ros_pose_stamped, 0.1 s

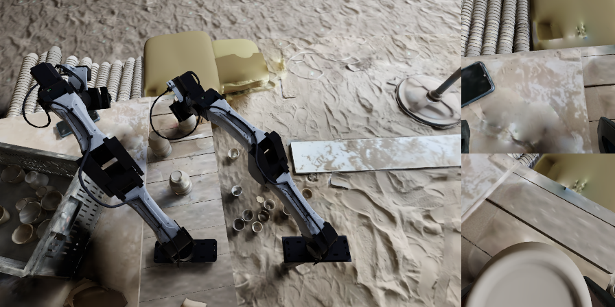R 494 235 121, 52 46 -72, 67 -74 1, 68. L 460 510 215, 67 6 -74, 8 -100 -1, 93. Camera -115 50 892, 47 1 -88, -1 -100 -2
right_pose: {position: {x: 0.4944, y: 0.2353, z: 0.1207}, orientation: {x: -0.864, y: -0.334, z: -0.352, w: 0.131}}
right_gripper: {position: 0.0683}
left_pose: {position: {x: 0.4604, y: 0.5099, z: 0.2155}, orientation: {x: -0.933, y: -0.037, z: -0.358, w: 0.017}}
left_gripper: {position: 0.0926}

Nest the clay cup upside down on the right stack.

right_pose: {position: {x: 0.4930, y: 0.2355, z: 0.0872}, orientation: {x: -0.866, y: -0.332, z: -0.349, w: 0.131}}
right_gripper: {position: 0.0662}
left_gripper: {position: 0.0935}
